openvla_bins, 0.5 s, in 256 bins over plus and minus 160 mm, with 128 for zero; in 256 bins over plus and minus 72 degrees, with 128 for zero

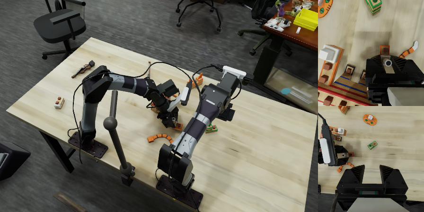R 230 28 1006, 17 21 96, 91 34 -24, 51. L 82 85 1237, 48 66 58, -30 74 -60, 31. Camera 1064, 0 -63 -78

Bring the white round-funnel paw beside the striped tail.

128 128 128 128 128 128 139 128 136 137 127 127 128 1
